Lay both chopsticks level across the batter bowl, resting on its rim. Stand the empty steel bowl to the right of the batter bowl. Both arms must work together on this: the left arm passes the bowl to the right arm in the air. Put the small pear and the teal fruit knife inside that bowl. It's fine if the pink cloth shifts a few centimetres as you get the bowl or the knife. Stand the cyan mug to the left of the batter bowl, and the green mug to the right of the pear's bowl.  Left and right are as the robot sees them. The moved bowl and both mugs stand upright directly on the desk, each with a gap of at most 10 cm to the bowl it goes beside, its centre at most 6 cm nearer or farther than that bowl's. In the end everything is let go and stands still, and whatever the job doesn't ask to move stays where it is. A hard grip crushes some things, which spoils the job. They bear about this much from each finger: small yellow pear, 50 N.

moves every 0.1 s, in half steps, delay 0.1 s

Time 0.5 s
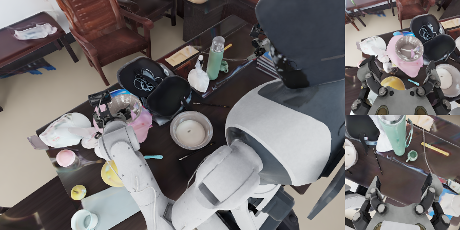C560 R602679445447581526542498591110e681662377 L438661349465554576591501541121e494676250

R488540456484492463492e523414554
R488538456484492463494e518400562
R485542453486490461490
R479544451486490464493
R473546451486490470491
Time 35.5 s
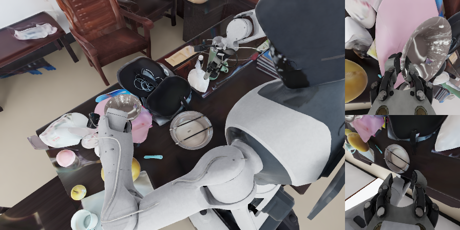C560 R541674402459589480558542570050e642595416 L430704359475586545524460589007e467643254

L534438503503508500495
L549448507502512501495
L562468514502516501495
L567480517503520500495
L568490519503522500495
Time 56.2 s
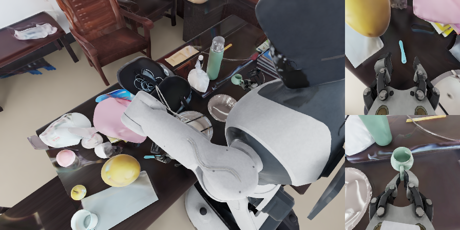C560 R607725432451549572583501555009e687658337 L480727326429570512518501598055e477621321

R537528442500470497492
R534530445500470497492
R529530451500474497492
R523524470500484497492
R513524485500492497492
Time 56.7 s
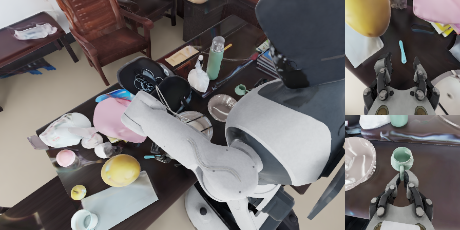C560 R615732418435550558567500575009e691647336 L480727326429570512518501598055e477621321

R506528492
R501526496500496500492e493520499
R498520499
R502514501
R500508500
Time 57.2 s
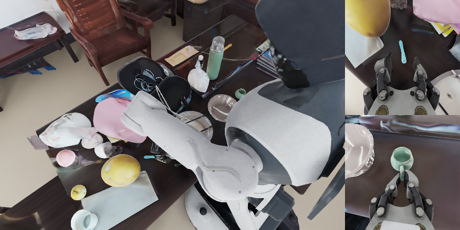C560 R616738417434550556565500576009e691649337 L480727326429570512518501598055e477621321

R500508500
R499508502
R499510502
R499508502
R499508502
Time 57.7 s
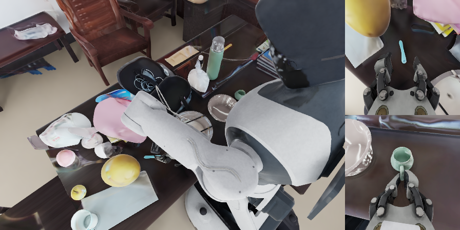C560 R616740417434550556565500576009e690651337 L480727326429570512518501598055e477621321

R499504502
hold
hold
hold
hold
R500500500502498501527 L492522503495494488490
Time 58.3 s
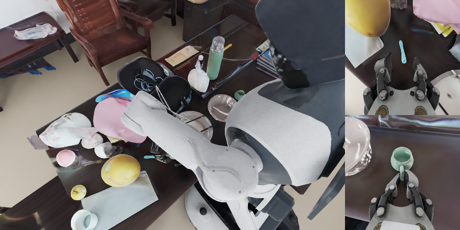C560 R616741417434550556565500576009e690651337 L480727326429570512518501598055e477620321

R500500500500498500527 L483544504487488476490
R507476495500500500521 L471550507487484476485e490476487
R513448490500500500505 L471552507487486478490e494488492
R521438494 L472550505493494489494
R524440500 L476548503
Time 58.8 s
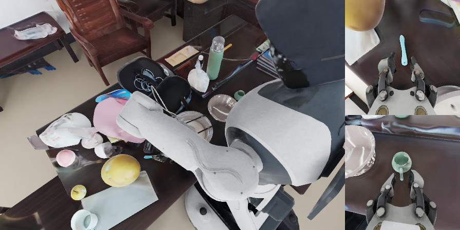C560 R617734416433549556564500577035e691647336 L476739327443582499510508599038e475618318

R530448518 L488542495
R531454532e497486476 L493530496
R533464544e493506481 L498516499494500500500
R534466555 L501506498490500499500
R531474556 L502502501494500500464
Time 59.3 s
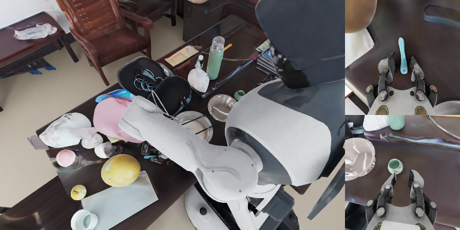C560 R623723423433550555564500577035e692641332 L473746327443582496509511599037e475623318

R526480546e496516505 L502502501498500499464
R520482535e493522496 L503502497498500499477
R513488524 L503502497500500500481
R512492520 L501500498500500500481
R511492518 L501500498500500500481
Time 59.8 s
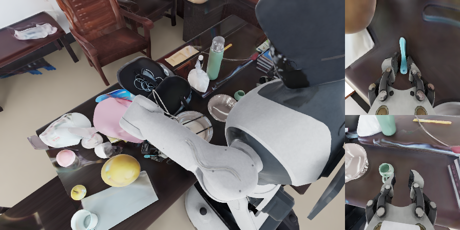C560 R628719432434550556564500577035e691644333 L473746327443582495509512599020e475623319

R511490518e496514499 L503502500
R508494515e494518495 L501502498
R510494516 L501500498
R508494512
R508496509
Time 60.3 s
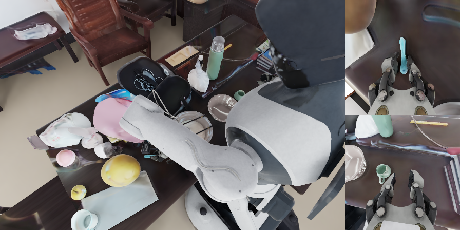C560 R630717435434550556564500577035e691646334 L473746327443582495509512599020e475623319

R507496511
R507496511
R505496507e495512496
R503498503e494512495
R503498503
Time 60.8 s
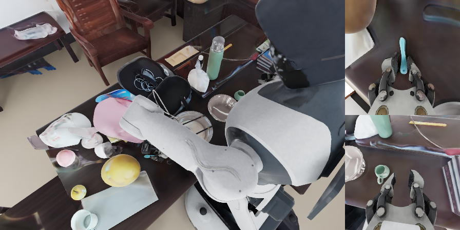C560 R631716437433550556564500577035e691647334 L473746327443582495509512599020e475623319

hold
hold
L506484500
L511466499
L519448503
L526440506
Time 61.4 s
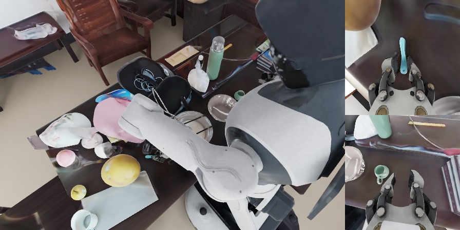C560 R631716437434550556564500577035e691647334 L476741326444582494509513599020e476619319

L536440513502512501490
L540442521503524500490
L539454525501534498490
L535462530502540501490
L534468534500540503490
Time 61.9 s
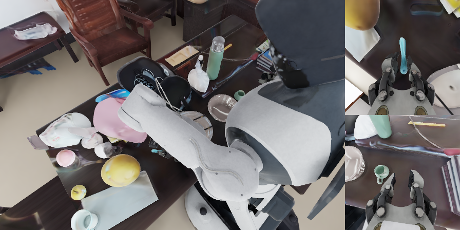C560 R631716437434550556564500577035e691647334 L487729330445583507530512595020e478610321

L535470536500540503490
L540470545502540501490
L545470549502540501490e539466528
L545472555503538500490e542466528
L546474557502536501490
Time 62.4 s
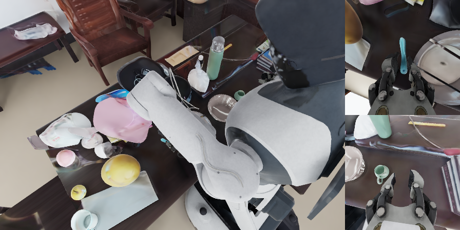C560 R631716437434550556564500577035e691647334 L497723338449583523558513581020e485605327

L547478559502534501490
L551480557502534501490
L551484554502534501490
L555486555500536500490
L557490554500536500490
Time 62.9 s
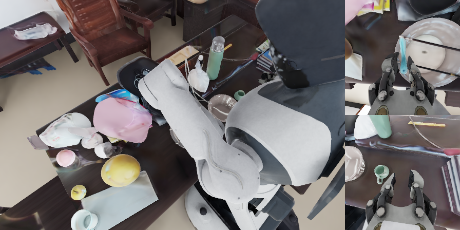C560 R631716437434550556564500577035e691647334 L512719351461584537582513556020e494600332

L557490554502536501490
L558494549499536502490e521496513
L558494549499536502490e521498510
L534496531500520500490
L508496515
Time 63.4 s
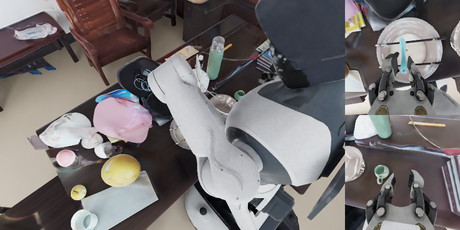C560 R631716437434550556564500577035e691647334 L526719361473585545594514530020e499598335

L497496510
L497496510
L498496509
L496496507
L498496506
L499498504
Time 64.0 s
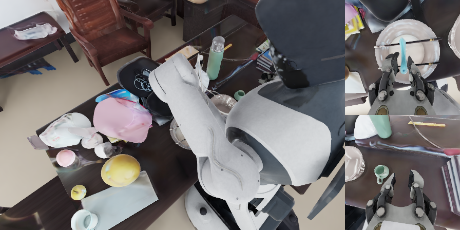C560 R631716437434550556564500577035e691647334 L525719361473585545594514530020e500598335

hold
hold
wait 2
L510500519500516497490
L517500538498532496490
L517498548500538497490
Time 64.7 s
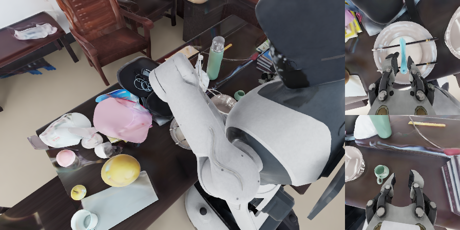C560 R631716437434550556564500577035e691647334 L528719365480586548597512519020e500596335

L518498550500538497490
L529500546498536499490e508488499
L540500545497536500490e506498502
L557502538497534497490
L564502533497532500490
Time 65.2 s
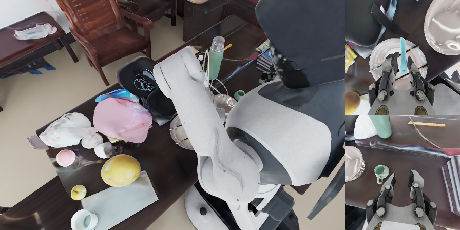C560 R631716437434550556564500577035e691647334 L538719376499587550598510485020e504593335

L565502529497528503490
L569502527499526502490e507524514
L571502524499526502490e495532512
L573504523497522500490
L571510524496524502490
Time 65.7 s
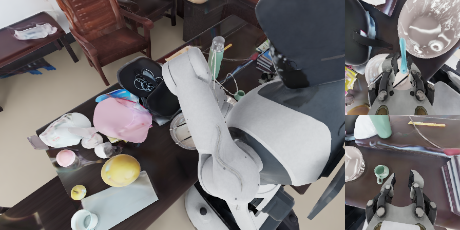C560 R631716437434550556564500577035e691647334 L554720383507588547592512462020e510597339

L571514524496524502490e516536519
L560526528499520502490e501556517
L556538527498514499490
L540552524497508500490
L526556522e500574513
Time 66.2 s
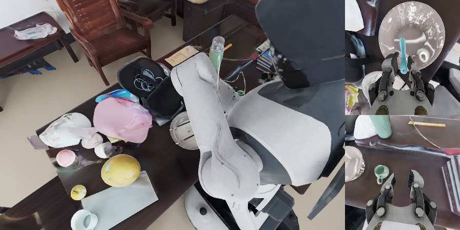C560 R631716437434550556564500577035e691647334 L569727390513589544585513448020e515607343

L512542513e479568506
L512536508
L511532509
L509532508e488550498
L506526505e478552495
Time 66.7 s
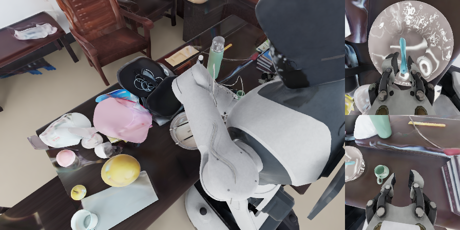C560 R631716437434550556564500577035e691647334 L571735394513589544584513448020e515618345

L507520504
L506514502
L503512500e484530494
L501516496e479536490
L501516496
